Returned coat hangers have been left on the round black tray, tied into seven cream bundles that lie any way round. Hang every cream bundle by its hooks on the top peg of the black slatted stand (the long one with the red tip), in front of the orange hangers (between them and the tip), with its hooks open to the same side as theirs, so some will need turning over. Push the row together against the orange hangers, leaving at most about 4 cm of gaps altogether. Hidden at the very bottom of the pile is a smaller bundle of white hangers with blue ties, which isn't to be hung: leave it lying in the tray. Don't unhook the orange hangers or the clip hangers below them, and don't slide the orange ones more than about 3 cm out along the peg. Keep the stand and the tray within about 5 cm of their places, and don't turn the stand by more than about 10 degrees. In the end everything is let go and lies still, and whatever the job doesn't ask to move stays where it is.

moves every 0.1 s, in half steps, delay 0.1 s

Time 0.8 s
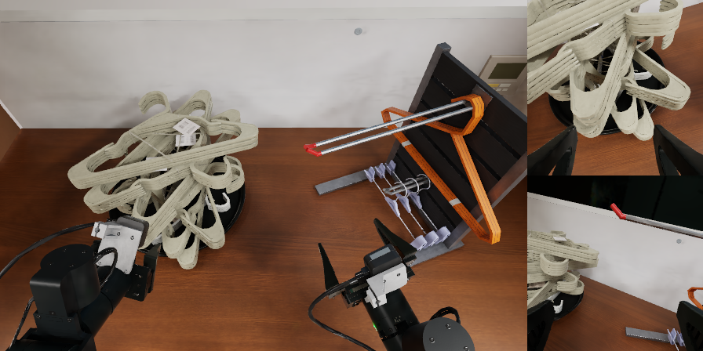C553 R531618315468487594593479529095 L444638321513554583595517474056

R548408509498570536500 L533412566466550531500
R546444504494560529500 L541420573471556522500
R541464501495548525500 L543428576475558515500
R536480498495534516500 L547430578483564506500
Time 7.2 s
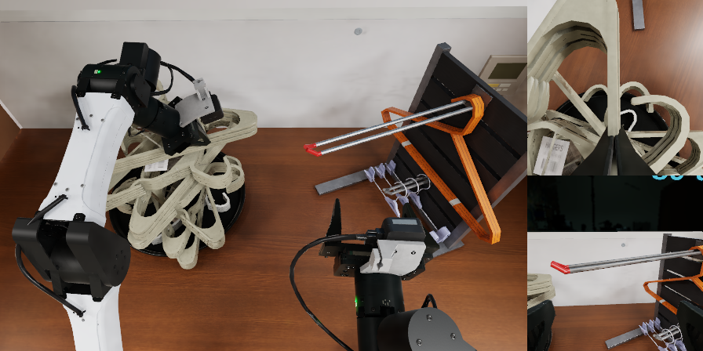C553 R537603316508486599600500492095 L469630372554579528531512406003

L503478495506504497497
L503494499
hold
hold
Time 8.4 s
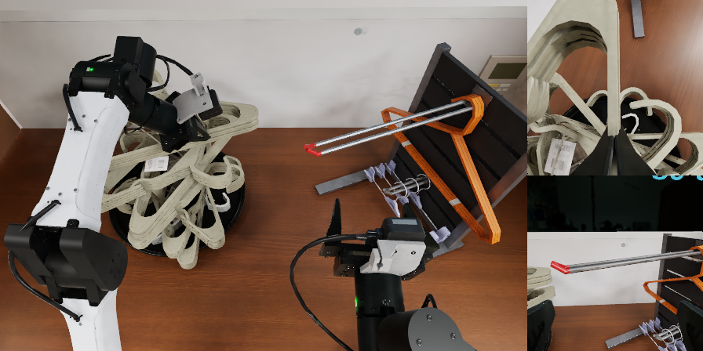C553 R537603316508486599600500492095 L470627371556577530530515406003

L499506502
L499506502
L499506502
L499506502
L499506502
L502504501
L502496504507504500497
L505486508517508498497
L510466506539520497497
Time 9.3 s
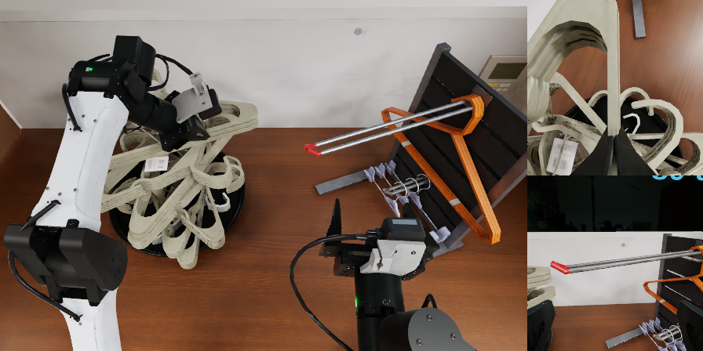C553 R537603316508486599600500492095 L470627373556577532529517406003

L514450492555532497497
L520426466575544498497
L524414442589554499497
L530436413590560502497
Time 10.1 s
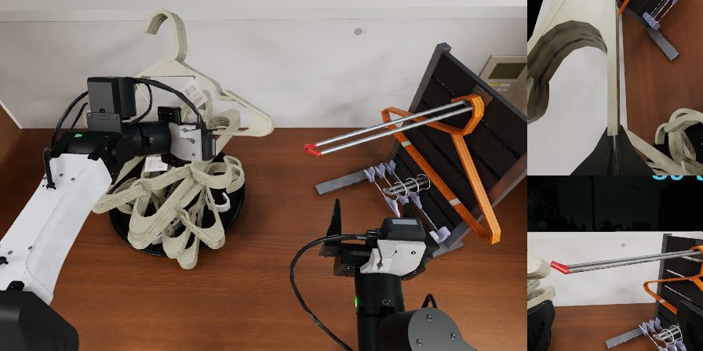C553 R537603316508486599600500492095 L476619364577540550495581442003

L551526347592570498497
L566526337586572492497
L579530330576576489497
L598534333548578486497
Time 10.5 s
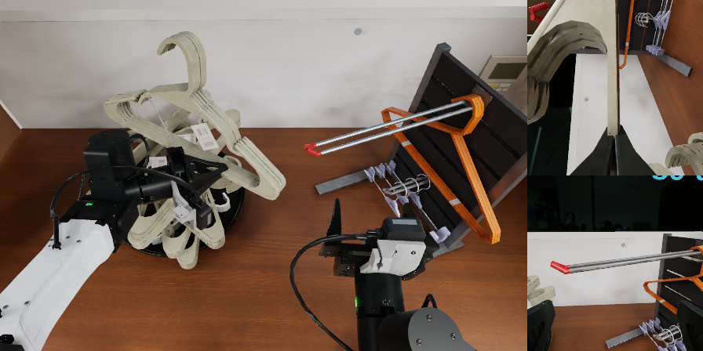C553 R537603316508486599600500492095 L483623345591516537486599492003

L608536336523580485497
L610540356494572487497
L605548376469564493497
L585574411451548504497
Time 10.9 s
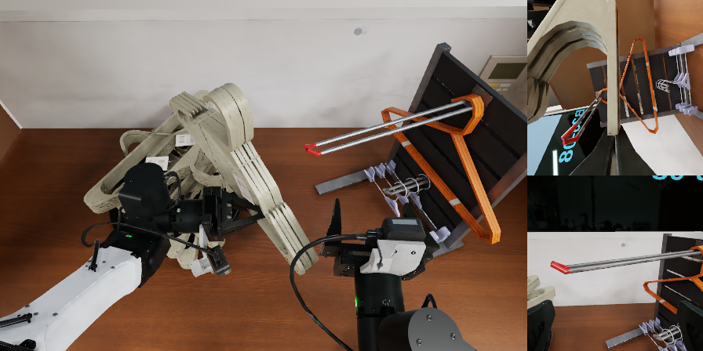C553 R537603316508486599600500492095 L501626322600504499497599517003

L564582435448534509497
L533580464461518507497
L515576479471510506497
L503562488478504506497
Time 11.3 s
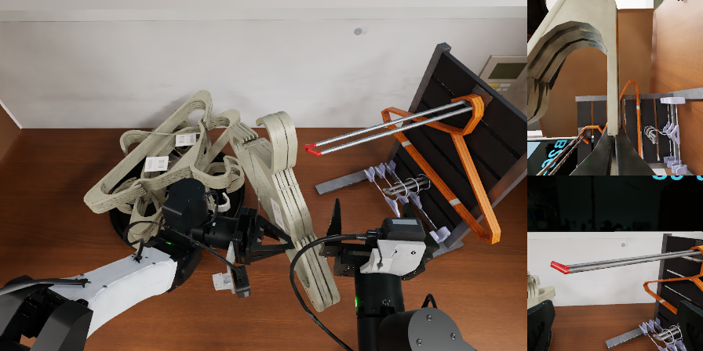C553 R537603316508486599600500492095 L512638315598503480497600500003

L501550487483504506497
L499530486488502505497
L497520485492502502497
L498516483494502503497
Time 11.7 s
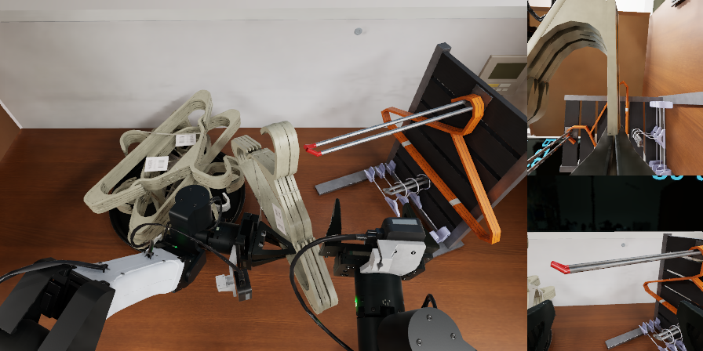C553 R537603316508486599600500492095 L512642315598503479496600495003

L498516483492502502497
L499516486492502502497
L499516486494502503497
L500514488491502504497
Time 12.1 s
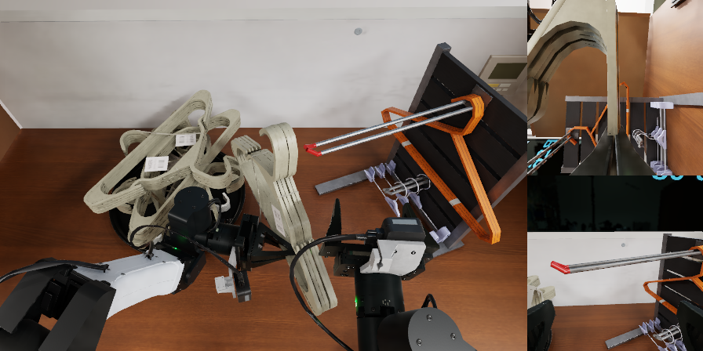C553 R537603316508486599600500492095 L512643314598503479496600494003

L501508491
L501502494
L502500497
hold
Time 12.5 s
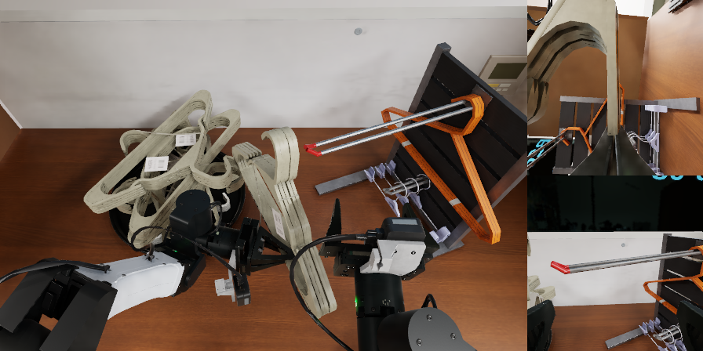C553 R537603316508486599600500492095 L512644313598504478494600492003

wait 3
L504500500503498499497
L507500500504498498497
L521502503502498497497
L533506508499498497497
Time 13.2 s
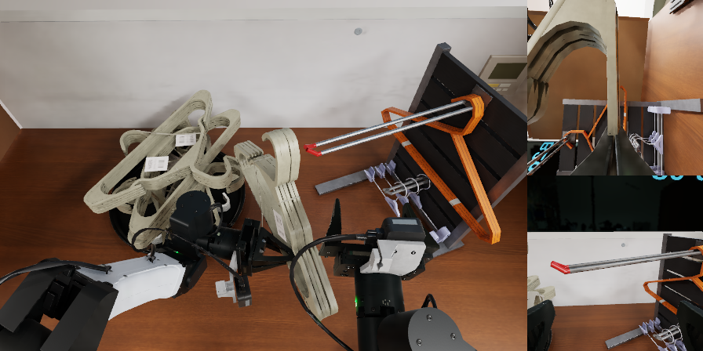C553 R537603316508486599600500492095 L513643312597502477496600495003

L552508519494496499497
L564502533496494500497
L586492551498492499497
L598484562504492498497
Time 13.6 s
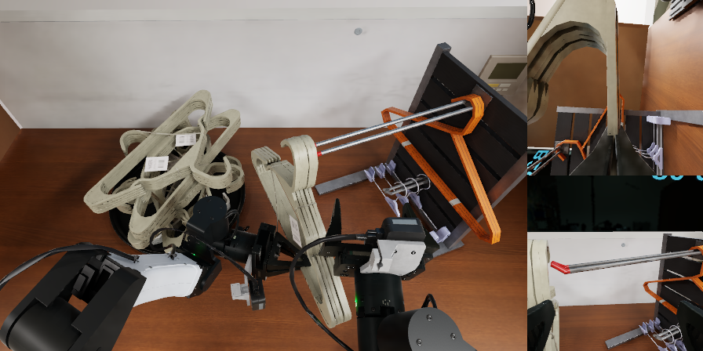C553 R537603316508486599600500492095 L520646311596502473496600493003

L616486571504492498497
L628490575501492498497
L636490577502492497497
L636490577502492497497
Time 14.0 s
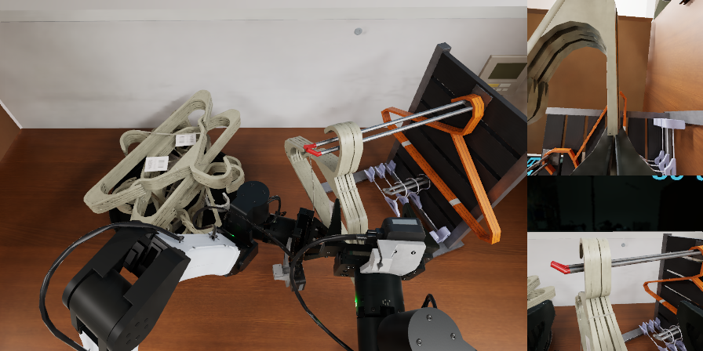C553 R537603316508486599600500492095 L542647320595502470496600493003

L627488572504490498497
L616486568504490498497
L599484560505490496497
L588486556506490494497
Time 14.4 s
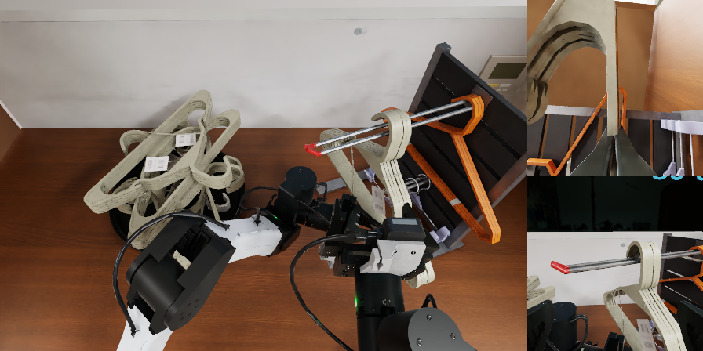C553 R537603316508486599600500492095 L561649328595502469495600492003

L573490550505490496497
L564494545504490498497
L556494540505490496497
L553494536505490496497
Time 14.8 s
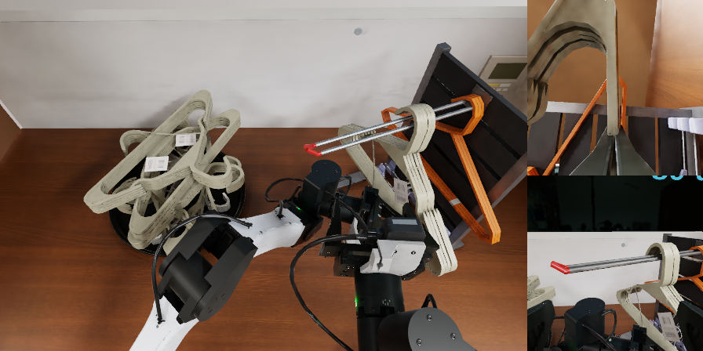C553 R537603316508486599600500492095 L571651333595503470495600492003

L549498531505492496497
L547502527505492496497
L541500524505492496497
L538498522504492498497
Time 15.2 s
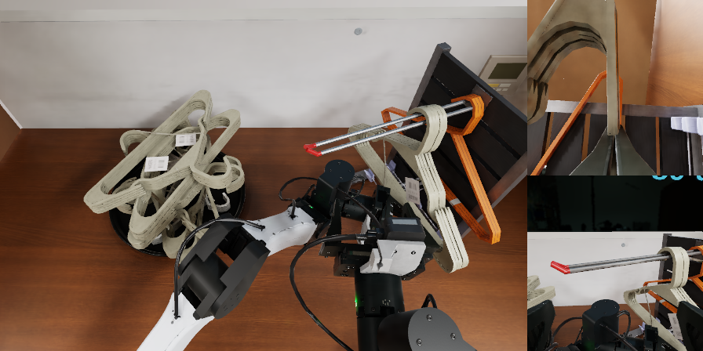C553 R537603316508486599600500492095 L578654335595502470495600492003

L531494518504492498497
L526490515504494498497
L519490511504494498497
L515490511504494498497
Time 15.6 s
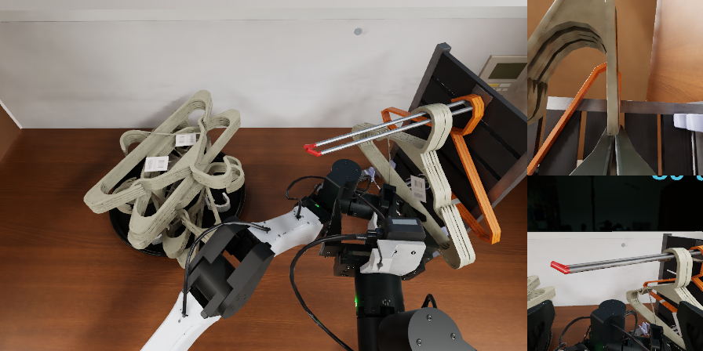C553 R537603316508486599600500492095 L581655337596502472495600493003

L511492509502494497497
L511490509502494497497
L511492509
L511492509
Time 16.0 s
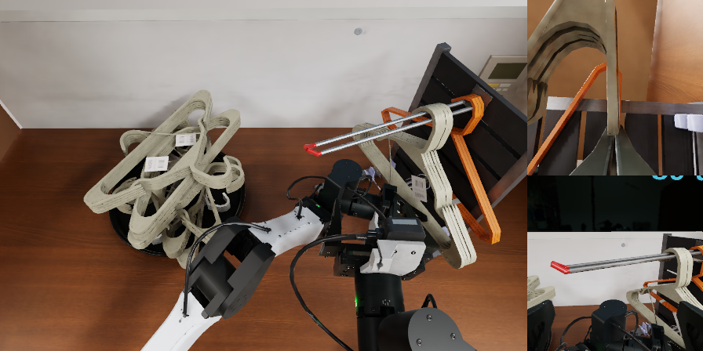C553 R537603316508486599600500492095 L581655337596502472495600493003

L509492508
L505492508
L501492505
L500492504
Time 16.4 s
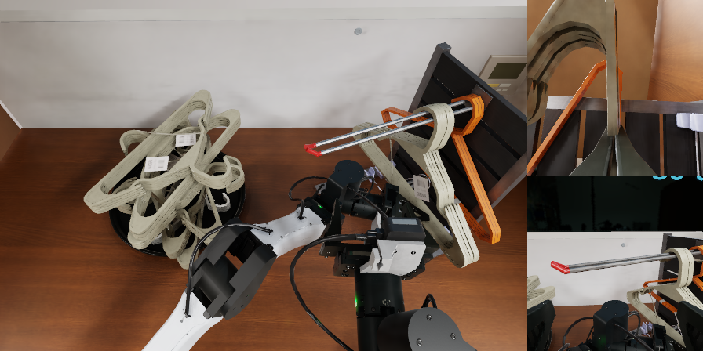C553 R537603316508486599600500492095 L583655337596502473496600493003

L500492504
L498494503
L499496502
hold
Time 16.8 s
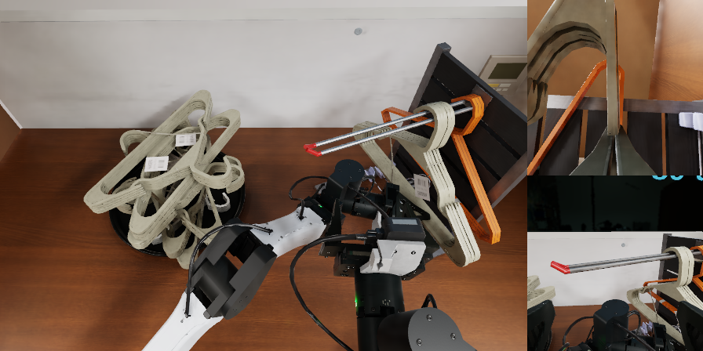C553 R537603316508486599600500492095 L583655338596502474496600493003

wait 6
L497496501502500501540
L497494501502500501540
L497494501502500501540
L497496501500500500524
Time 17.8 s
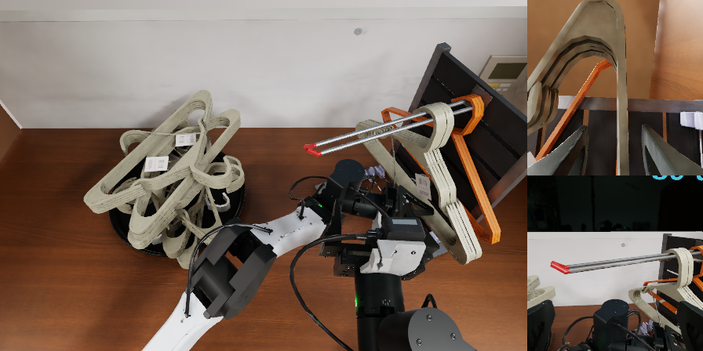C553 R537603316508486599600500492095 L583654338596501474497600494046

L488496505499500502515
L480496507
L457498510
L435500515
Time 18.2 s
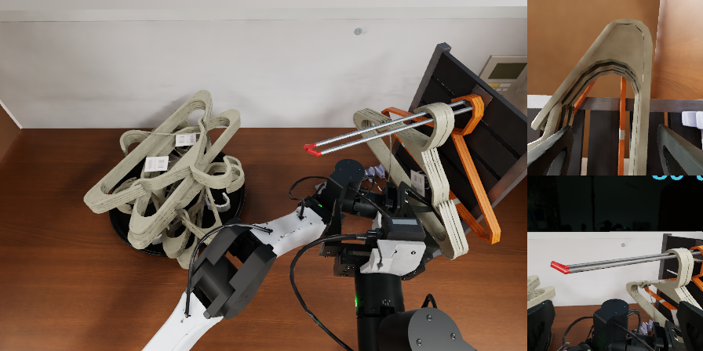C553 R537603316508486599600500492095 L583654338596501474498600495065

L407496524
L392494527494502506500
L385476523491500511500
L384458515489500515500
